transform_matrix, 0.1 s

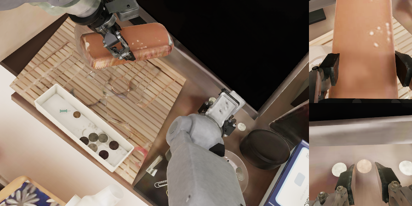R 863 -100 10, 80 -8 -60, -10 -100 0, 30. L 771 161 123, 49 -34 -80, -56 -83 0, 62. Camera 225 -63 820, 55 12 -83, 52 -82 23
right matrix: 0.596 -0.098 0.797 0.863 -0.059 -0.995 -0.079 -0.100 0.801 0.000 -0.599 0.010; gripper: 0.030
left matrix: 0.663 -0.562 0.495 0.771 -0.448 -0.827 -0.339 0.161 0.600 0.003 -0.800 0.123; gripper: 0.062

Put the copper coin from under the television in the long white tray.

right matrix: 0.596 -0.096 0.797 0.863 -0.056 -0.995 -0.077 -0.099 0.801 0.001 -0.599 0.005; gripper: 0.028
left matrix: 0.662 -0.563 0.496 0.771 -0.448 -0.827 -0.340 0.161 0.601 0.003 -0.799 0.123; gripper: 0.053
